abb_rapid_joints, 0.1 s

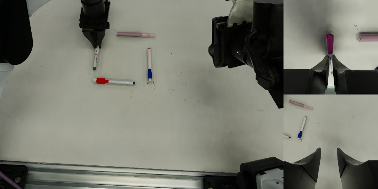R joints 14 56 43 -24 -5 -3, 289 -225 177, 77 26 -59, 32 -95 0, 38. L joints -27 143 126 -72 0 -27, 401 85 21, 3 0 -100, -1 -100 0, 9. Camera -99 -65 704, 44 2 -90, 5 -100 1
T_ROB_R: MoveAbsJ [14.3,56.3,43.3,-24.4,-4.8,-3.3], vmax, fine, tool0;
T_ROB_R: g_MoveTo 37.6;
T_ROB_L: MoveAbsJ [-26.5,143.4,125.7,-72.1,-0.1,-27.4], vmax, fine, tool0;
T_ROB_L: g_MoveTo 9.1;

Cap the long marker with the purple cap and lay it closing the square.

T_ROB_R: MoveAbsJ [14.3,56.3,43.3,-24.4,-4.8,-3.4], vmax, fine, tool0;
T_ROB_R: g_MoveTo 37.7;
T_ROB_L: MoveAbsJ [-26.7,143.6,125.2,-72.7,-0.4,-27.7], vmax, fine, tool0;
T_ROB_L: g_MoveTo 0.0;
